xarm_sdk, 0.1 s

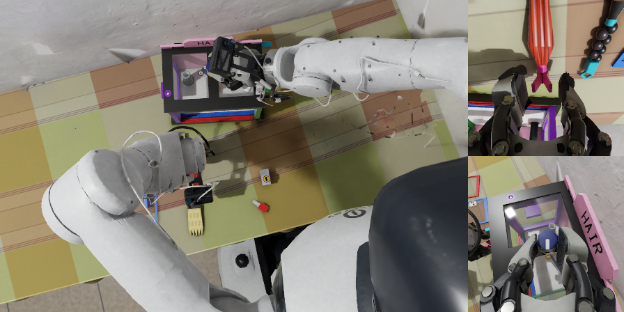R 494 156 229, 36 79 -50, 91 -42 -1, 25. L 334 270 37, 9 0 -100, 7 100 1, 38. Camera 209 171 1185, 8 -1 -100, -25 -97 -1
right.set_servo_cartesian([493.8, 155.8, 228.6, -178.9, -60.0, 64.3])
right.set_gripper_position(175)
left.set_servo_cartesian([333.6, 269.7, 36.7, 179.6, 5.1, 176.0])
left.set_gripper_position(269)

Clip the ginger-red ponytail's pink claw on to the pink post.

right.set_servo_cartesian([493.8, 155.6, 228.5, -179.0, -60.0, 64.4])
right.set_gripper_position(0)
left.set_servo_cartesian([334.3, 268.3, 35.5, 180.2, 5.5, 176.0])
left.set_gripper_position(0)
